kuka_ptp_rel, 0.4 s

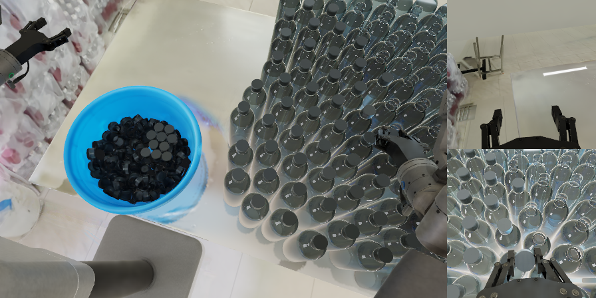R joints 134 94 -123 -76 68 46 28, 492 -613 270, 78 2 -62, 3 -100 0, 27. L joints -12 11 -2 -117 -13 52 -4, 574 222 231, 97 -15 -21, -15 -99 0, 72. Camera 169 -362 799, 34 12 -93, 29 -96 -1

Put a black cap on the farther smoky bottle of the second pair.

R: PTP_REL {A1 -0.28, A2 -0.88, A3 -0.56, A4 1.76, A5 1.56, A6 -0.49, A7 -2.28}
R: GRIP(14.9)
L: GRIP(72.4)
